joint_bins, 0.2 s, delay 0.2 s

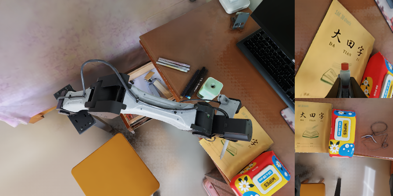R joints -13 76 99 -83 -7 -12, 275 -350 331, 52 0 -86, 2 -100 1, 98. L joints -49 133 113 -30 -12 -79, 419 -126 117, 56 -34 -75, 36 -72 60, 10. Camera 137 -5 786, 16 21 -96, 79 -61 0

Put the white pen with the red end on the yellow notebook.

128 128 128 128 128 128 255 127 148 152 125 128 127 0
